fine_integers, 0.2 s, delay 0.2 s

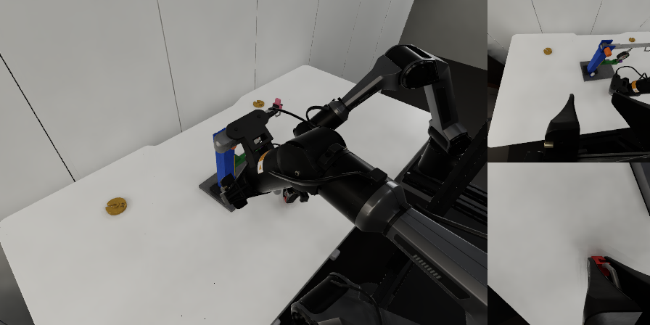R 257 29 16, 7 12 -99, 85 -52 0, 17. L 222 257 291, 64 -9 -76, -9 -99 3, 68. Camera -30 517 686, 50 -52 -69, -72 -69 0
25713,2918,1601,-26764,-14958,-1805,1688,22205,25728,29111,28870,-1185,10566,6780

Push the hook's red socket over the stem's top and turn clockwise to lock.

25573,-498,6278,-25304,-17258,-1624,0,22193,25726,29093,28874,-1182,10552,6829
